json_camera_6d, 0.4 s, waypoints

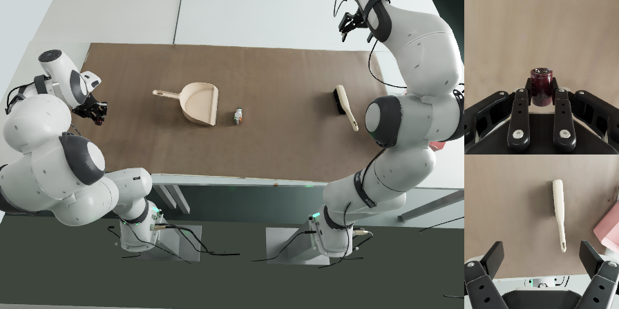R 456 -420 979, 3 47 88, 100 7 -6, 88. L -563 -151 1113, -2 45 89, 99 -13 9, 29. Camera 1060, 1 -44 -90
{"right": {"position": [0.456, -0.420, 0.979], "rotation": [0.088, -0.883, 0.461, 0.996, 0.065, -0.065], "gripper": 0.088}, "left": {"position": [-0.563, -0.151, 1.113], "rotation": [-0.157, -0.885, 0.439, 0.987, -0.132, 0.087], "gripper": 0.029}}

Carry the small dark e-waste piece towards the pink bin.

{"right": {"position": [0.456, -0.420, 0.979], "rotation": [0.088, -0.883, 0.461, 0.996, 0.065, -0.065], "gripper": 0.088}, "left": {"position": [-0.392, -0.149, 1.109], "rotation": [-0.077, -0.894, 0.442, 0.997, -0.068, 0.036], "gripper": 0.000}}
